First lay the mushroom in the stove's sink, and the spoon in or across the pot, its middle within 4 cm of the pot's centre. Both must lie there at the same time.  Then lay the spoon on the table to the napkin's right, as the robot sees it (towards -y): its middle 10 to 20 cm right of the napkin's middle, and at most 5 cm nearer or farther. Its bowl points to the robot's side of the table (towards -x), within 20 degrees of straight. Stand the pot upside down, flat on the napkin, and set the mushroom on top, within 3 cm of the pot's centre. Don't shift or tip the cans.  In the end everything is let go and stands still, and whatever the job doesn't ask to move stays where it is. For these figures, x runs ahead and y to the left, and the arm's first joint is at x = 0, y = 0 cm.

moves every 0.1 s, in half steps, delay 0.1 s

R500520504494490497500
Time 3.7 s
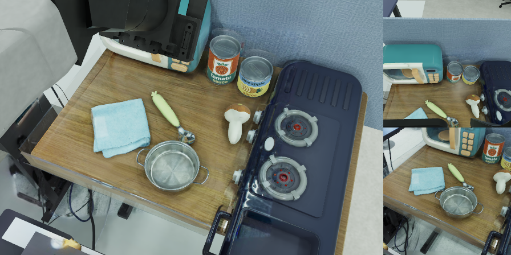C558 R491584347527565571593502463074

R497538508488480497500
R495566511479466493494
R494594513468458494494
R493614511463452493495
R493620509463450491500
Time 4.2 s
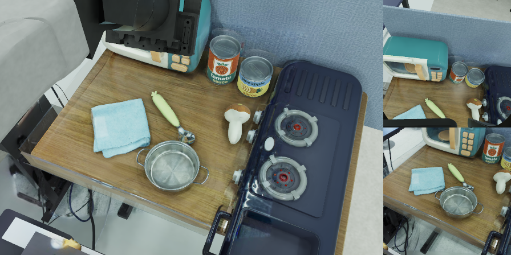C558 R490590351518570569598495479067

R493620505463450491494
R492620503463448491500
R490620503463448491495
R488620503463446493500
R488618501463446493495
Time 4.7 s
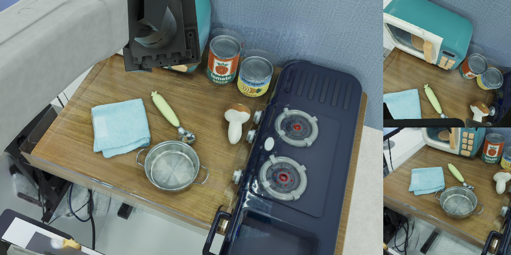C558 R490608355505582557599487509059

R486610500466448494500
R484582498474458495500
R484566498478464495500
R486560498480468498500
R488560501480470498500
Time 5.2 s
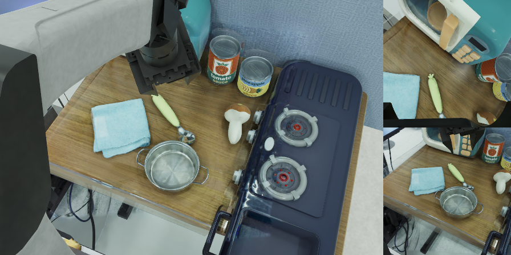C558 R488623356497589545593486533054

R490552501482474498500
R488540501486478498500
R490534501488482499495
R490534499488484501495
R490538499486484500500
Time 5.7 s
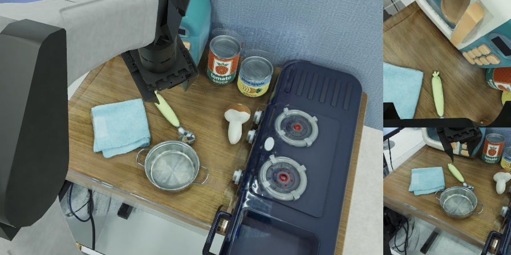C558 R487629357495592539589486544047

R490538497486484500500
R490538497486484500500
R491532495488486501500
R491526495490490501500
R491522495492492501500
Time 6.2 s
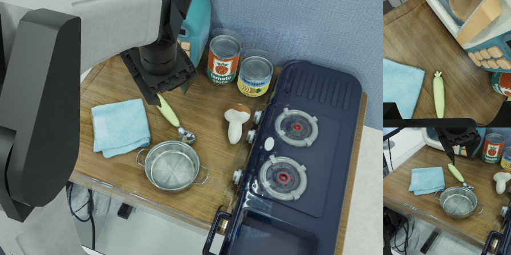C558 R487632357493593536586487549049

R491520495492494501500
R491520493492494501500
R491520493492496501500
R493518493492496501500
R497512496
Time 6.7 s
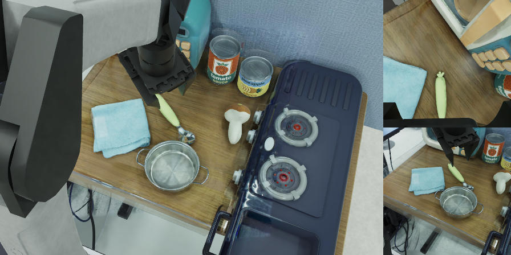C558 R485634357492594533585489552049

R500506498
hold
hold
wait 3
R500512502498500502500
R500524504494500503500
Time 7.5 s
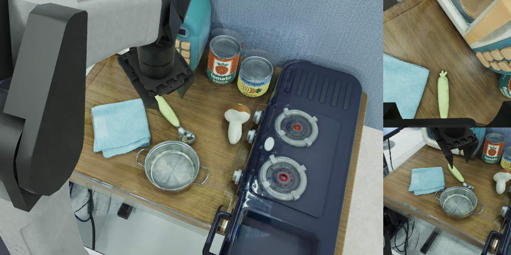C558 R485635357492594532585490552049

R500540504489502505500
R498544502487502506500
R498540502489502505500
R498524502494502503500
R498518504496502503500
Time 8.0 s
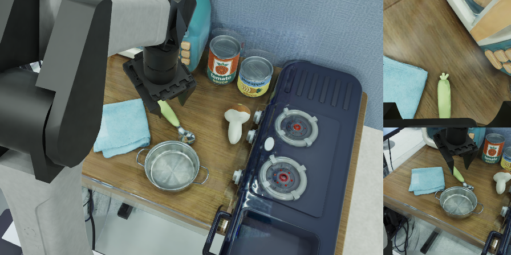C558 R485643357489596524585496553049

R497514506496502503500
R498518504496502503500
R494518499496502503500
R494518497495502505500
R496518502495502505500
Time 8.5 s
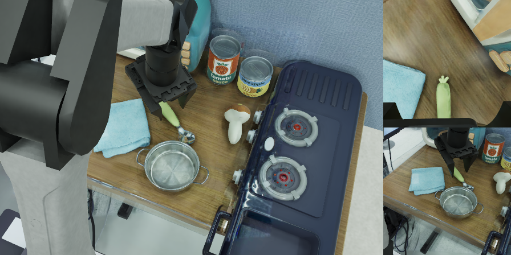C558 R485645358488597522585498553049

R496516502495504505500
R496512500496504503500
R494506497
R496504500500502504494
R496502500500502504494
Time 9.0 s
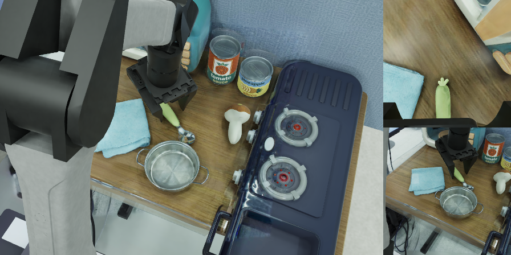C558 R485648358488597520585500553047

R496502500500502502488
R496504498500502502488
R496504498500502502488
R496502498500502502488
R496502498500502502488
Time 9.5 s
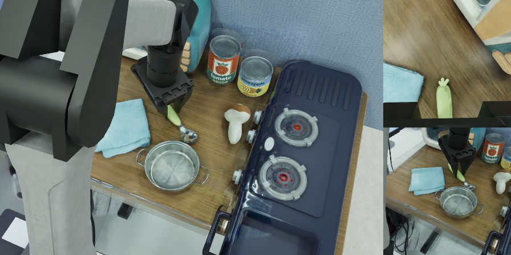C558 R485648358487597520585500553019

R496502498500500502489
R498502498500500502494
R498502498500500502490
R498502498500500502494
R498502498500500502494
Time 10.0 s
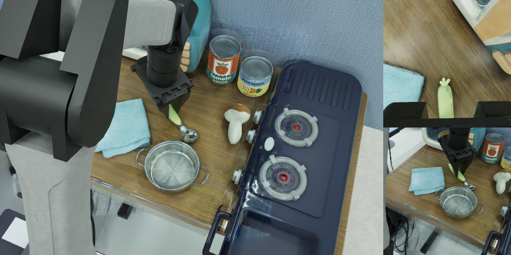C558 R485648358487597520585500552017

R498502498500500500494
R498502498500500500504
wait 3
R498502498
R498502498
R498502496
R498502496
R498486496502500498500
R500470498506500497500
R500436498515500494500
R502402502521500490500
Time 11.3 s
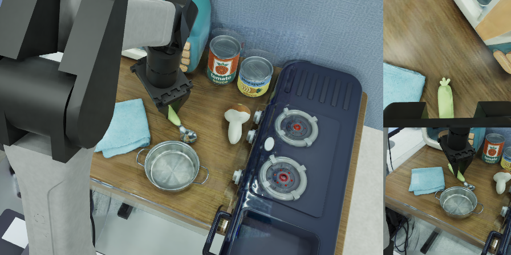C558 R484647357487597520585501552017

R506384499528504487500
R507384491530508486500
R508416465519524490500
R512446451511536495500
R518468438506548499500
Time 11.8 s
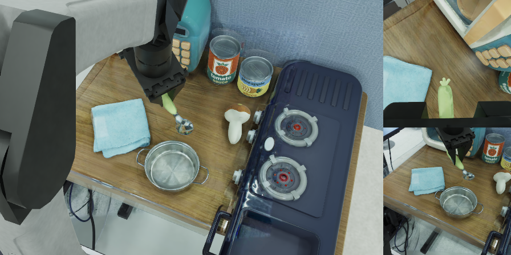C558 R483631353491594534588492546017

R523474428504554498500
R529474425504558498500
R529472427506558497500
R529476429506558497500
R527478429504556497500
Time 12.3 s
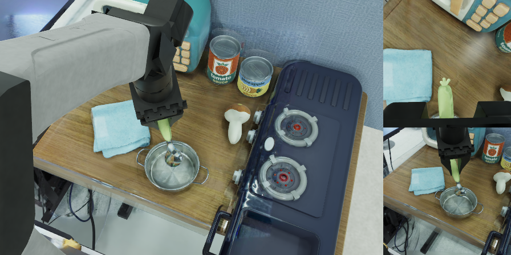C558 R485630340498593535598495519017

R526480455505542495500
R524498469498530498500
R521512476492522499500
R519516476490518499500
R516522482488514501500
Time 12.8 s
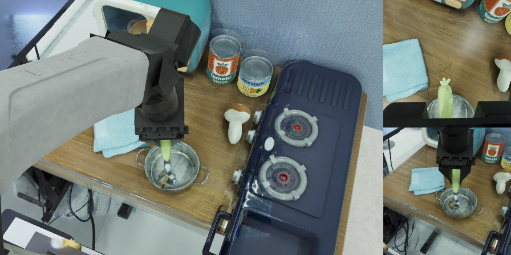C558 R487632331502594534600499498017

R518524488488510499500
R517522490490508499500
R519516494492506497500
R519510494492506497500
R519510494492504497500
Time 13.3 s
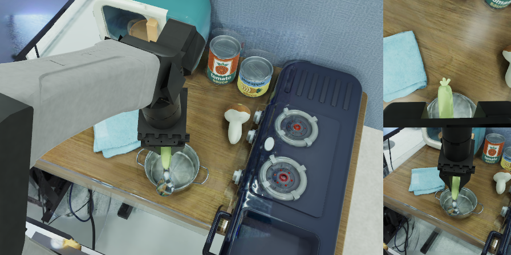C558 R487637330499596528600502495017

R519508496494504497500
R520508498495504495500
R520502500497504496500
R520496502499504494500
R520494502499504494500
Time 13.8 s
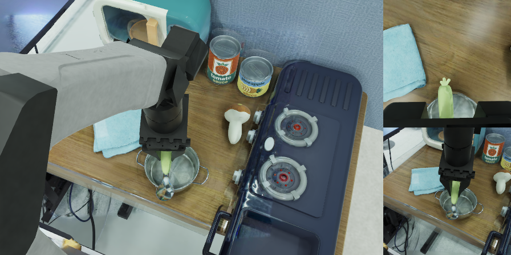C558 R487640329498597524600504495017

R520494502499504494500
R520494502499504494500
R520494502499504494500
R520494502499504494500
R518494502501502494500
R512494501
R508494503
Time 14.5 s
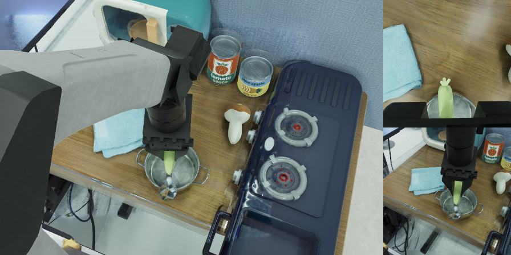C558 R489640328499597524600502493017

R503494504
R502494504
R499494506
R499494506
R500496504
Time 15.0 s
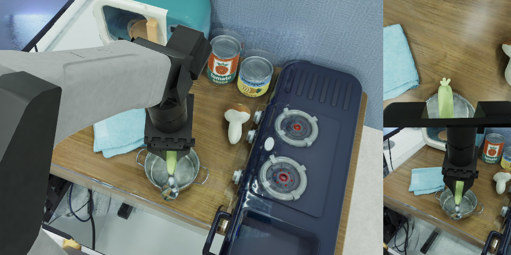C558 R490640329501597524600501493017

hold
hold
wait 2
R498498502500498500521
R500498500500500500521
R500498500500500500513
